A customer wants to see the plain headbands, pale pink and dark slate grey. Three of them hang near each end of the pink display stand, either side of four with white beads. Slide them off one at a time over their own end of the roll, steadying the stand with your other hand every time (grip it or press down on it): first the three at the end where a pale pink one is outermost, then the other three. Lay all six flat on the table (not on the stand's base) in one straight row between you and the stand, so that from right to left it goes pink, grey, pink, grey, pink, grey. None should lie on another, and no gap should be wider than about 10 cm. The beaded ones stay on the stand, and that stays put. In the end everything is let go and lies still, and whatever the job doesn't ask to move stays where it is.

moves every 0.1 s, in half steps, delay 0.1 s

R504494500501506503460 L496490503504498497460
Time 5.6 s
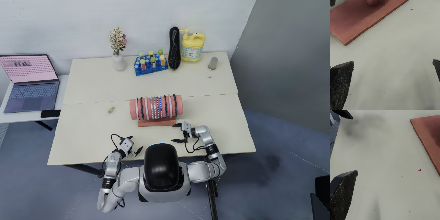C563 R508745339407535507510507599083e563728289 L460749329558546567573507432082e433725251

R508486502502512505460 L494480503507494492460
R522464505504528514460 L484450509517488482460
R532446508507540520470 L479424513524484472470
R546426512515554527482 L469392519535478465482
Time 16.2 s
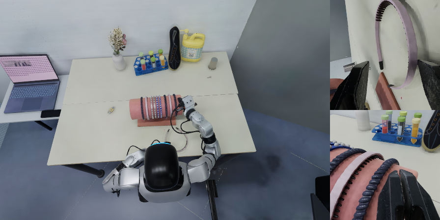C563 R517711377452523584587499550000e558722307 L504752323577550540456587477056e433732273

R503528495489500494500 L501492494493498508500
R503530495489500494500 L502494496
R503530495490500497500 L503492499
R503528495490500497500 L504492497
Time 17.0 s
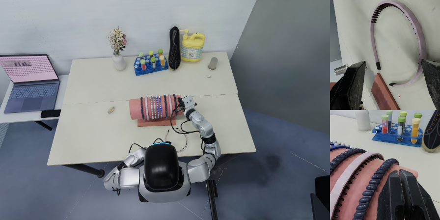C563 R517711377452523584587499550000e558722307 L504751323575554539453584475057e434732275

R503528495489500496500
R502528496489500496500
R503528495490500497500
R503528495490500497500
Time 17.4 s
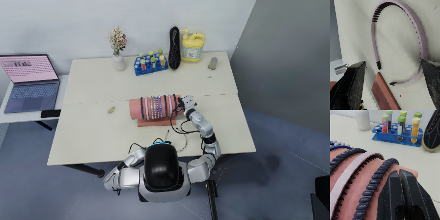C563 R517711377452523584587499550000e558722307 L504751323575553539453585475057e434732275

R503528495490500497500
R502528496489500494500
R503528495489500494500
R503528495489500494500 L489498494
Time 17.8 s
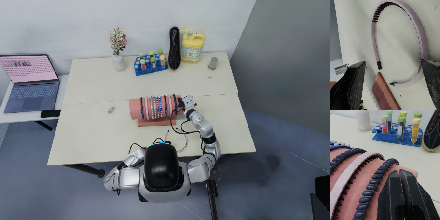C563 R517711377452523584587499550000e558722307 L504751323575553539453585475057e433732274

R503528495490500497500 L477496487
R503528495490500497500 L470468488492492486500
R503528495490500497500 L470440493486482472500
R503528495489502496500 L458428509475468454462
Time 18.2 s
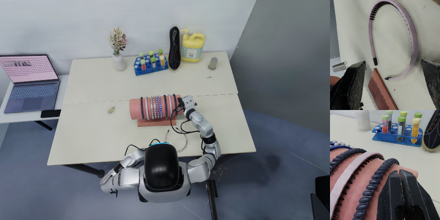C563 R517711377451523584587499550000e558722307 L499748321576551540460586468057e430729270

R502528496491500495500 L446432523469458444462
R502530496489500496500 L438442534467452436475
R503528495491500495500 L434446537468450434494
R503528495490500497500 L430454544469450435500
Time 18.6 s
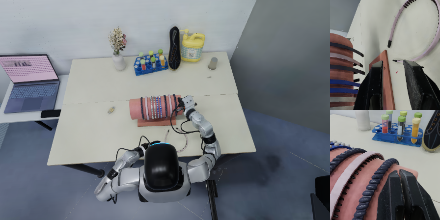C563 R517711377452523584587499550000e558722307 L489738324579532553503584445020e428725261

R503528495490500497500 L430458544469452435500
R502528496489500496500 L434460550470450433500
R503528495489500496500 L437464552469448433500
R503528495489500496500 L447470555469446435500
